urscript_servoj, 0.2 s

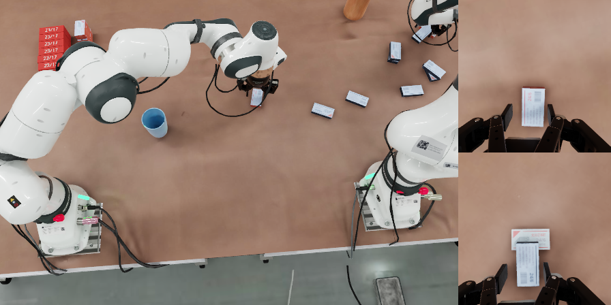R joints -29 32 3 -117 -19 159 45, 577 -797 40, 13 -17 -98, -80 -60 0, 58. L joints -53 55 -13 -73 14 126 -57, 356 -129 31, 0 0 -100, -21 -98 0, 59. Camera -277 4 1184, 34 -2 -94, -8 -100 -1
servoj([-0.5040, 0.5585, 0.0595, -2.0441, -0.3372, 2.7699, 0.7875]) # right
rq_move(89) # right
servoj([-0.9272, 0.9679, -0.2348, -1.2741, 0.2466, 2.1974, -0.9881]) # left
rq_move(88) # left

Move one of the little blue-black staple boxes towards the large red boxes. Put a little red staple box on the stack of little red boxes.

servoj([-0.4757, 0.5825, 0.0245, -2.0582, -0.3568, 2.8192, 0.8292]) # right
rq_move(90) # right
servoj([-0.9301, 1.0019, -0.2398, -1.2475, 0.2492, 2.1997, -0.9721]) # left
rq_move(89) # left
